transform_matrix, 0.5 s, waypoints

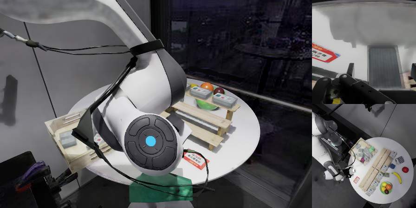R 475 -199 46, 46 46 -76, -71 70 -1, 83. Camera 200 -490 453, 60 64 -49, 73 -69 -1
matrix: -0.527 -0.712 0.465 0.475 -0.544 0.702 0.460 -0.199 -0.654 -0.011 -0.757 0.046; gripper: 0.083

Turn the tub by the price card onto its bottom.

matrix: -0.688 -0.721 0.081 0.477 -0.717 0.693 0.079 -0.187 -0.113 -0.004 -0.994 0.048
